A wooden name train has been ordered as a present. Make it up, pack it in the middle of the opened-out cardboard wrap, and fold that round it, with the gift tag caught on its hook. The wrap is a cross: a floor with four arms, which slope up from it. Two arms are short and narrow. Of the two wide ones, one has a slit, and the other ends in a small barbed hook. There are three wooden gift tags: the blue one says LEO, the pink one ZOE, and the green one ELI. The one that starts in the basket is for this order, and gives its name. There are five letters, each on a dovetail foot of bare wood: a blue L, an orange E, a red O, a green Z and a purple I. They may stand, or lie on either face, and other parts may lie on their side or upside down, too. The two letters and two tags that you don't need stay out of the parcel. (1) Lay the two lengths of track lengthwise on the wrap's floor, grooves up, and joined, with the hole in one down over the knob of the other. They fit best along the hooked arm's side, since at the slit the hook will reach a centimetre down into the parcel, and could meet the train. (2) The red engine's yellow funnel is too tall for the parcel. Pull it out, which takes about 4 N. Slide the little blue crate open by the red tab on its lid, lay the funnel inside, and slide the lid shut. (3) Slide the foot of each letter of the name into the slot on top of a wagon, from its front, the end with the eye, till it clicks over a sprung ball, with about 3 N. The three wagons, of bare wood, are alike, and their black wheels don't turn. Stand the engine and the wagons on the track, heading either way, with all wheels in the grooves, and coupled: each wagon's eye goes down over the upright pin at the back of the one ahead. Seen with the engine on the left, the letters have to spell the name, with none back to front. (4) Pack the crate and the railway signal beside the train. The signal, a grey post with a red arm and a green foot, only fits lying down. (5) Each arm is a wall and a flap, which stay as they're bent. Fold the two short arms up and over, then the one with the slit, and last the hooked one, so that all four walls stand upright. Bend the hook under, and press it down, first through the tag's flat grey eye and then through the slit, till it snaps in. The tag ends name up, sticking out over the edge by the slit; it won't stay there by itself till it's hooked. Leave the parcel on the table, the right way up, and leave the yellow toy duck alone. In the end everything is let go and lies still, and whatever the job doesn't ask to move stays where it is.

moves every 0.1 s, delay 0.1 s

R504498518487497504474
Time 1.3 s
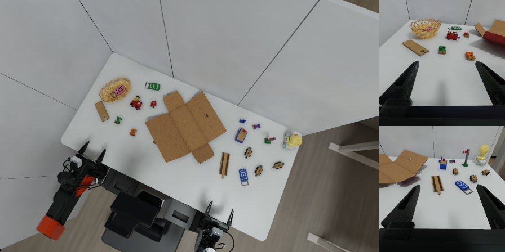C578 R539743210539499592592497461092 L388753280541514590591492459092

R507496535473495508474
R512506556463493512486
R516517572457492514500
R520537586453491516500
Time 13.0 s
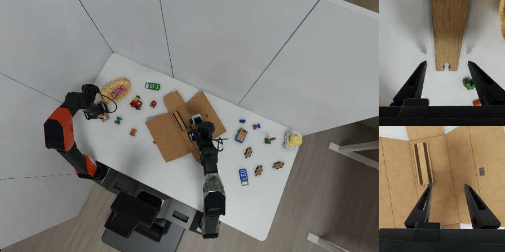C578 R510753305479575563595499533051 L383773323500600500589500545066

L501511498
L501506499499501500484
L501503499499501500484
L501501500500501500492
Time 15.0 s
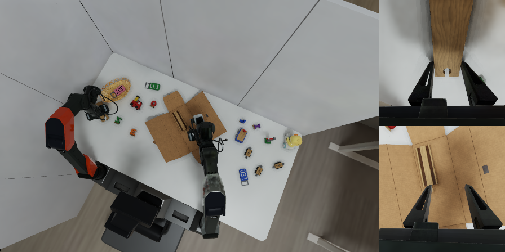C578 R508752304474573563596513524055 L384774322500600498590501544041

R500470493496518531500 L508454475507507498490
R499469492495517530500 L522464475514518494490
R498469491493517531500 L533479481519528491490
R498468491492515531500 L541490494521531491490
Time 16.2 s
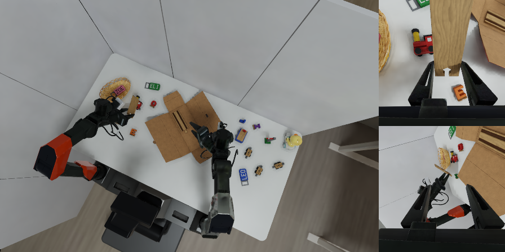C578 R503721296437543565514588455057 L433752323558569543566490426041

R500497499 L553482499527527493490
R501498500 L553479494528526492490
L552479491529525493490
L550478487529523492490
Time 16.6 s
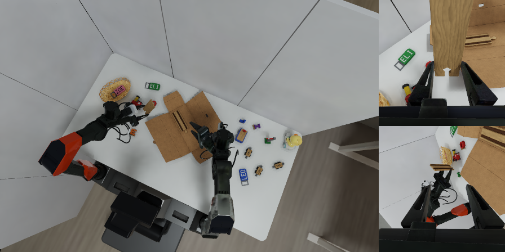C578 R503720296437543564513588454057 L452745322578547541538516409041

L549477485530522491490
L548477481531521490490
L547476479531520489490
L547479477532518489490
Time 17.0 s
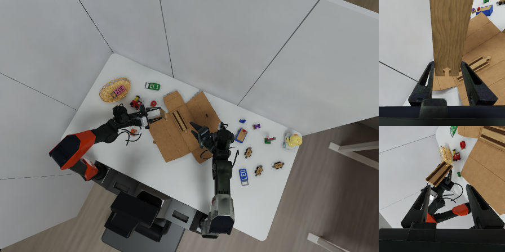C578 R504720296437543564513588454057 L472734315594520528513554417041

L546481478532516487490
L545488484527513488490
L543495492523510489490
L532500502514506493490
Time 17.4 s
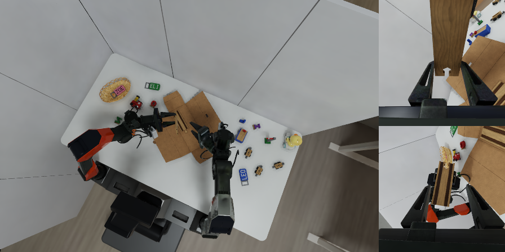C578 R504720296437543564513588454057 L490728307599495510509583445041

L521503508506502496490
L509500507503500498490
L502496504
L499496502
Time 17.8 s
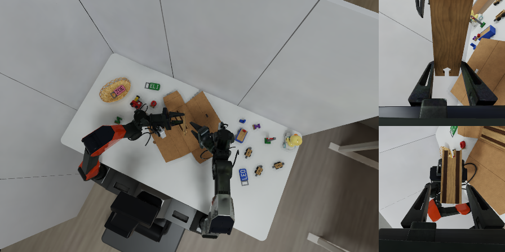C578 R504720296437543564513588454057 L498730309599491505510587452041

L499496502
L499496502
L500497502
L500498501
L499498501
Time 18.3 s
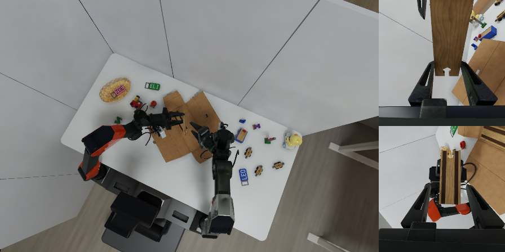C578 R504720296437543564513588454057 L498729309599490505511587453041

hold
hold
hold
hold
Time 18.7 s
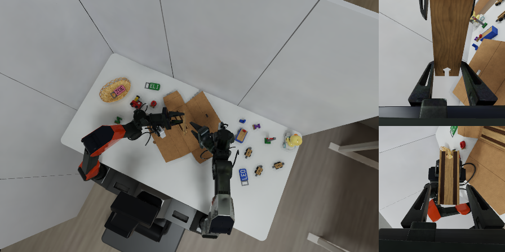C578 R504720296437543564513588454057 L498729309599490505511587453041

R492507506
R484513512498499499500
R480515513
R481516514
R486513511
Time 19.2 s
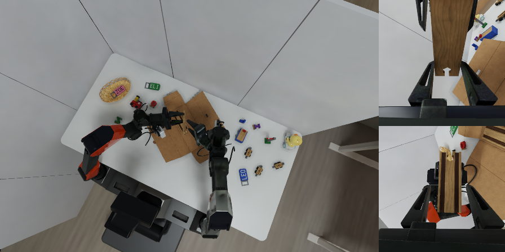C578 R499723300437544564515587454057 L498729309599490505511587453041

R489509508
R493505505
R496502502
R498501501
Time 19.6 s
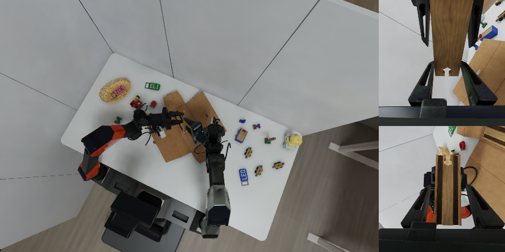C578 R497725302436545563515587453057 L498729309599490505511587453041

R498500501
R498500501
R498500500
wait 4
R501502500
R501503500
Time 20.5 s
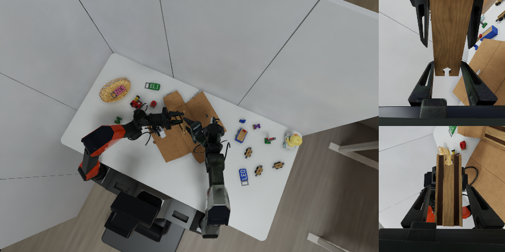C578 R496725302436544563515587453057 L498729309599490505511587453041

R501503500499501500472
R501502500499500500472
R501501499500500500484
R501502499500500500489
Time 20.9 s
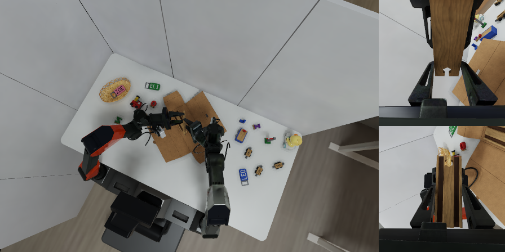C578 R496725302437544564514587453041 L498729309599490505511587453041

R501501499500500500489
R501501499499500500489
hold
hold
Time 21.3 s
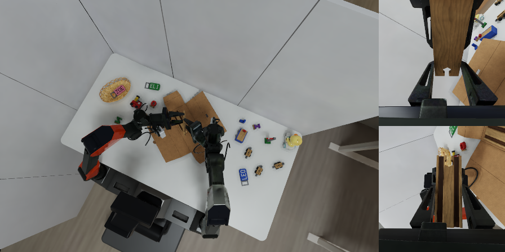C578 R496725302437544564514587454041 L498729309599490505511588453041

hold
hold
R500500500 L500500500500500500514
R499500500 L500500500500500500512
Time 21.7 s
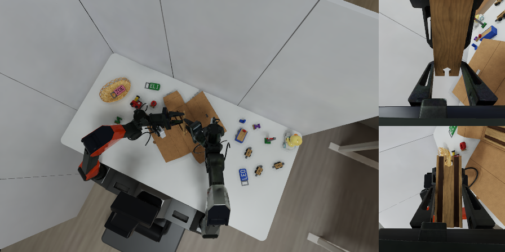C578 R496725302437545563514587453041 L498729309599490505511587453044

L485502501499499500508
R499498501 L470503500
R500497501 L471503501
R500497501 L480503500
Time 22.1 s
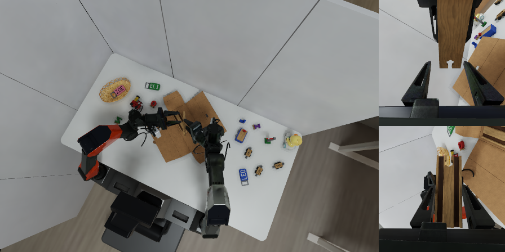C578 R496726302437545563514587452041 L491729309599489506512587453052

R502513496509494486490 L478503515488491507500
R505529491516488473490 L471502531477482512500
R505537487514486469490 L474496528481483510500
R504536486513484469490 L482497519488489506500
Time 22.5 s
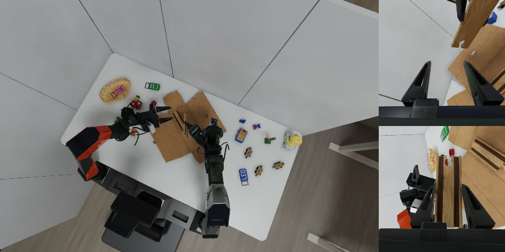C578 R499737300444554563548583471041 L480730318597504524513577437052

R503533487513482470490 L492500509495495503500
R503533488511482470490 L498502504498498502500
R503534488510480470490 L500502501
R502534488509479470490
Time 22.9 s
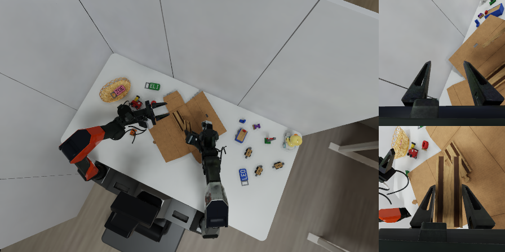C578 R501749296453565560581559499041 L478730320596508528513574434052

R503533489507478471490 L501502500
R502532488506477472490 L501502500
R502529489504480476490
R501526489502482479490
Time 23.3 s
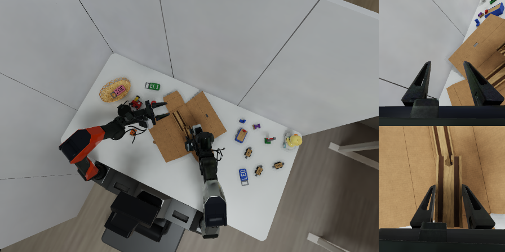C578 R503762291466576555592515536041 L478730320596508528513573433052

R499517493502486486490
R498512494501491492490
R499506497501496496490
R498502499
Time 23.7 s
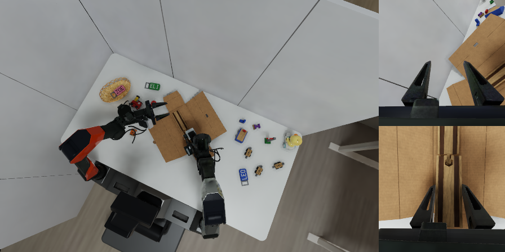C578 R503767288470579553588501548041 L478730320595509528513573433052

R498500501
hold
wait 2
R498504505500500500490
R497507508499501500490
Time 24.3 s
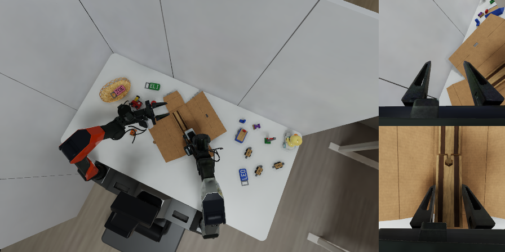C578 R503767289470579553587501549041 L478730320595509528513573433052

R498509506
R498509503
R499506501
R500503499
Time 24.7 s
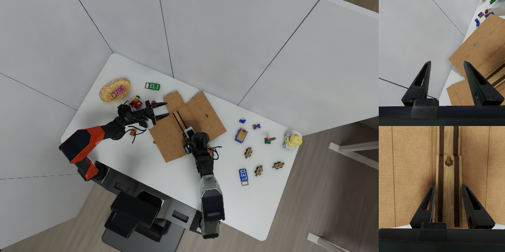C578 R502769291470580553587500548041 L478730320596509528513573433052

R500501499
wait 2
R500501501
R499501501
R499502501
R500503500
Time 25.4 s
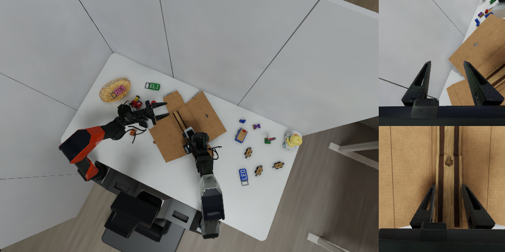C578 R502770291470580552588501548041 L478730320596509528513573433052

R500502501
R499501502
R499501503
R498501503
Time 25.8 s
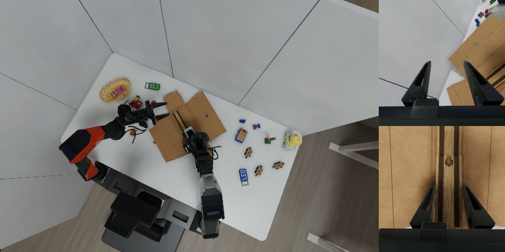C578 R502771291470580553588501548041 L478730320596509528513573433052

R499502502
R499502501
hold
hold
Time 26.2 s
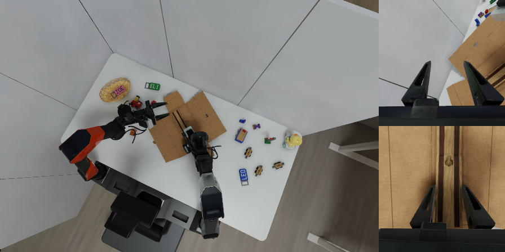C578 R502771292470580553588501548041 L478730320596509528513573433052

hold
hold
R501502499504500503490
R502503499509500506490
R504507496510501507490
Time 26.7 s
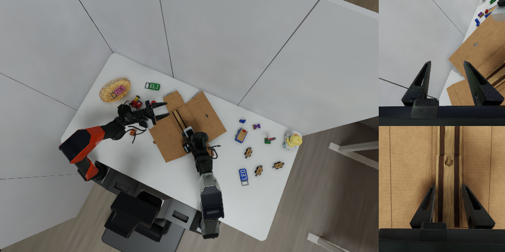C578 R501772292468577556587501549041 L478730320596509528513573433052

R506506496510501506490
R505506496507501504490
R505506497504501503490
R503505498502500502514
